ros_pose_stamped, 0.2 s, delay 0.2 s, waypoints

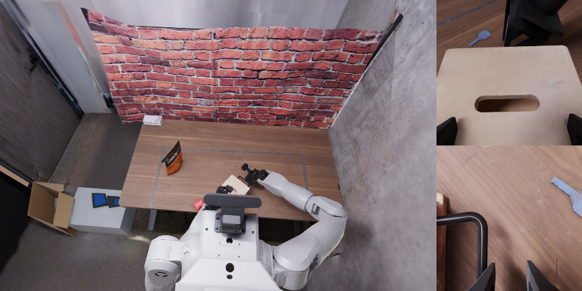R 591 -133 55, 34 38 -86, 78 -63 3, 25. L 453 -27 123, 69 -54 -48, -63 -78 -2, 89. Camera -108 34 1555, 53 2 -85, 6 -100 1
right_pose: {position: {x: 0.5910, y: -0.1330, z: 0.0548}, orientation: {x: -0.869, y: -0.419, z: -0.242, w: 0.101}}
right_gripper: {position: 0.0247}
left_pose: {position: {x: 0.4529, y: -0.0272, z: 0.1234}, orientation: {x: 0.811, y: -0.291, z: 0.481, w: 0.163}}
left_gripper: {position: 0.0895}

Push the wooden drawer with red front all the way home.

right_pose: {position: {x: 0.6046, y: -0.1451, z: 0.0556}, orientation: {x: -0.870, y: -0.423, z: -0.229, w: 0.112}}
right_gripper: {position: 0.0258}
left_pose: {position: {x: 0.4455, y: -0.0209, z: 0.1048}, orientation: {x: 0.823, y: -0.292, z: 0.461, w: 0.159}}
left_gripper: {position: 0.0894}
